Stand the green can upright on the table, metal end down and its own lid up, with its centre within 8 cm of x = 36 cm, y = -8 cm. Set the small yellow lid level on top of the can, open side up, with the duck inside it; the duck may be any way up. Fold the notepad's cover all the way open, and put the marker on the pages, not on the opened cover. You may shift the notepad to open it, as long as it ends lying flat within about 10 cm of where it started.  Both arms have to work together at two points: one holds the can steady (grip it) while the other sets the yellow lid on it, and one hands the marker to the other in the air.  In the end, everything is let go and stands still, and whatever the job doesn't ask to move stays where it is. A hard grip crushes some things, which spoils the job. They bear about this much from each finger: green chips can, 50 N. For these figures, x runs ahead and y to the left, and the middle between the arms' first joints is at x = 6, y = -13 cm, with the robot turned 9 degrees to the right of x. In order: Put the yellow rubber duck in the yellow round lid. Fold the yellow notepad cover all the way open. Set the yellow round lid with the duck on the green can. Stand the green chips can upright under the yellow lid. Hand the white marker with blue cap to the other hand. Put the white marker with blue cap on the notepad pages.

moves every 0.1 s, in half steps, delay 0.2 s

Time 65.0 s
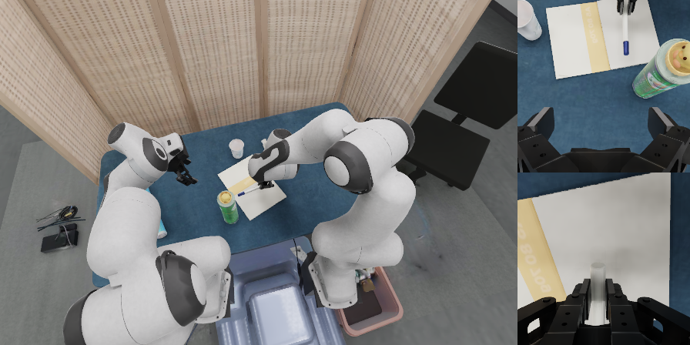C560 R499768388476597490539500408013e556622331 L431712375538591517539500408085e445624257

R539510490 L502506503
R514522496
R493528500
R497538499
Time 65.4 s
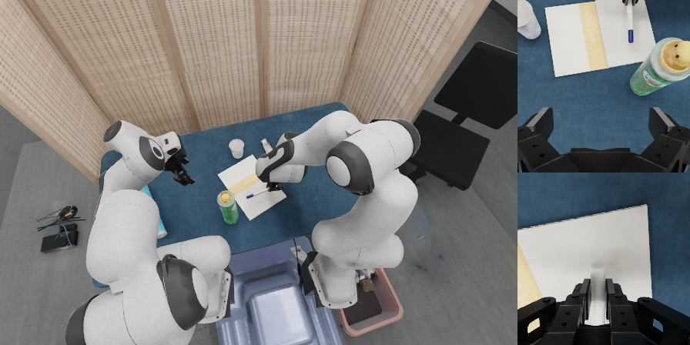C560 R505771386476597490540500408013e558622333 L431713375538591516539500408085e446624256

R504524502
R500514504 Le511500503
R497512499 Le511500503
R499518498
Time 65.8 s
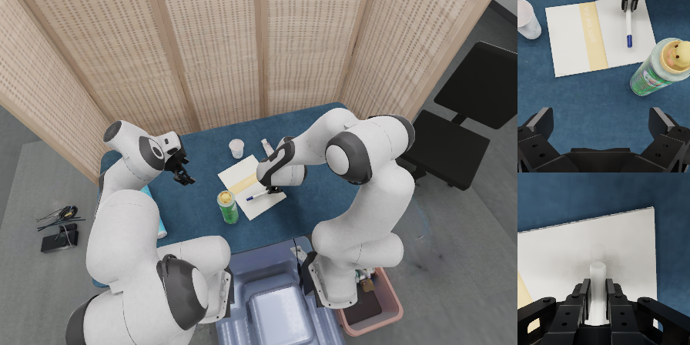C560 R505776386476597490540500408013e559625339 L431712375538591516539500408085e446624256

R501514502
R501510502
R498510501
R500512500
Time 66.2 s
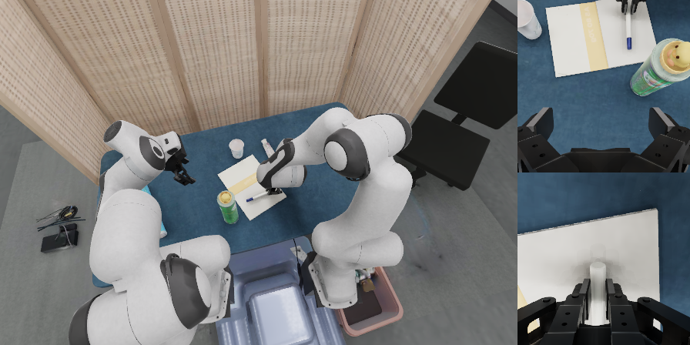C560 R505779386476597490540500408013e559626341 L431712375538591516539500408085e447624256

R501510502
R499504503
R498502501
R500502500500502500522
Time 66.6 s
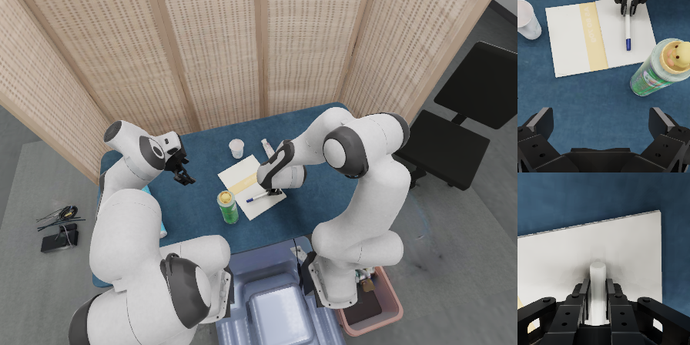C560 R505780386476597490540500408013e559627343 L431713375538591516539500408085e447624256

R500502500500502500522
R500502500500500500521
R500500500500500500513
R500500500500500500505
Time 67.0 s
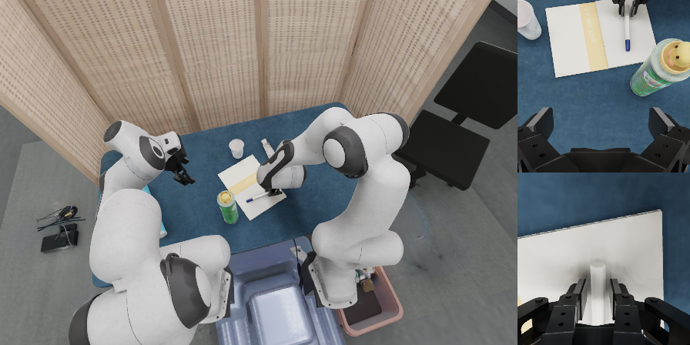C560 R505781386476597490539500408031e559627343 L431713375538591516539500408085e447624256

hold
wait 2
R500476500
R500452500
R503426498502500492516
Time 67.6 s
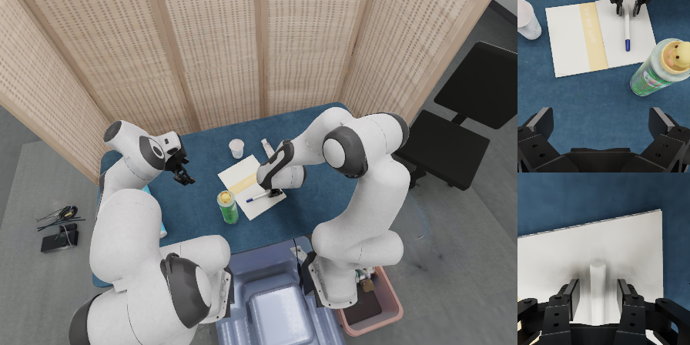C560 R505780386476597490539500408035e558626339 L431713375538591516539500408085e447624256

R504420495506500482516
R501418495509500476529
R504420495509500476521
R509420499509502476530
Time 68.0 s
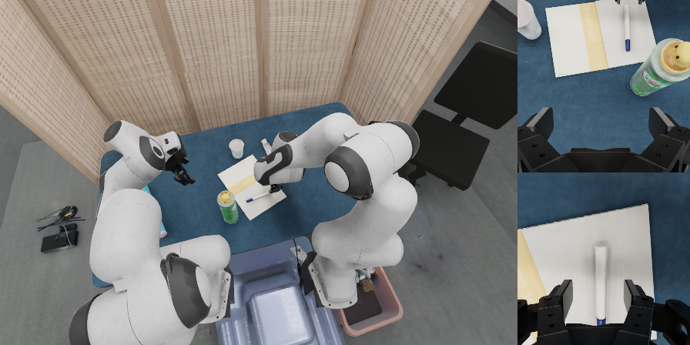C560 R504764386485599494539501408055e555620322 L431713375538591516539500408085e447624256

R507418500507502477522
R502452499505500485514
R501486497500500496506
R506512499
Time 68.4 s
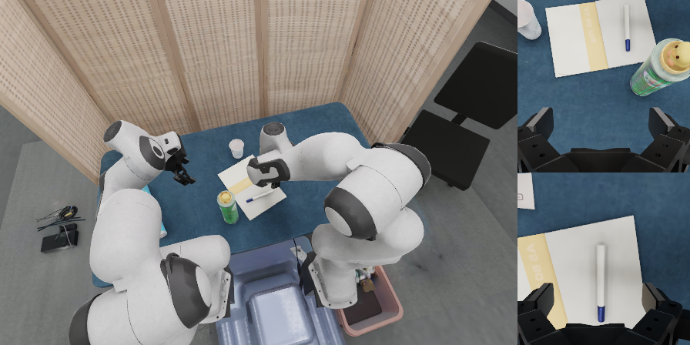C560 R505748387500600500539500408085e552617305 L431713375538591516539500408085e447624256

R504504502
hold
hold
hold
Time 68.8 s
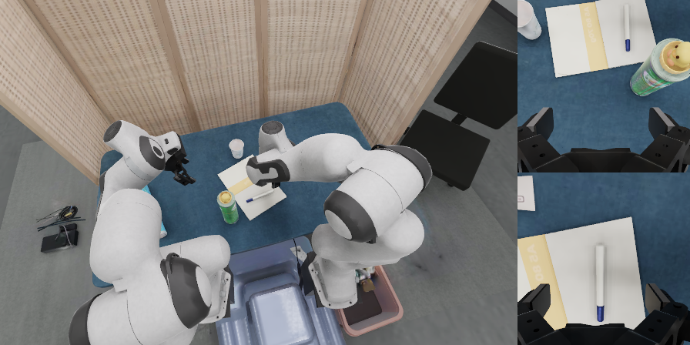C560 R505749387499600499539500408085e552617304 L431713375538591516539500408085e447624256

hold
hold
hold
hold
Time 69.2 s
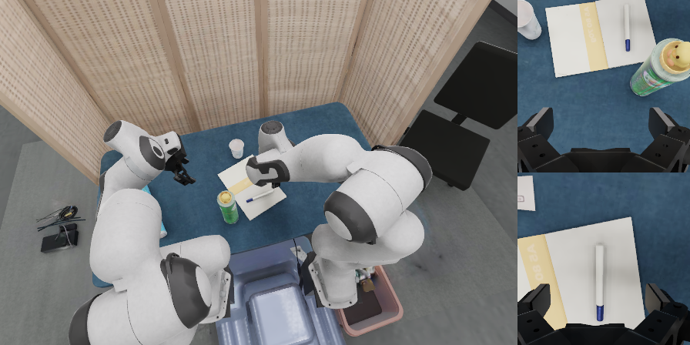C560 R505749386499600499539500408085e552617304 L431713375538591516539500408085e447624256

hold
hold
hold
hold
